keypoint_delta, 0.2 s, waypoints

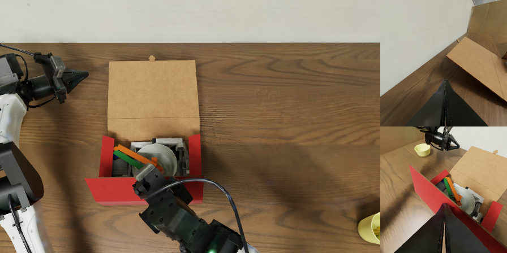R -92 664 121, -56 59 58, 72 1 69, 0. L -299 732 448, 85 22 48, 49 1 -87, 0. Camera 818, 0 93 37, 100 0 0

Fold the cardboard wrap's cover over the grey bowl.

R500499500499498502500498502 L500500500
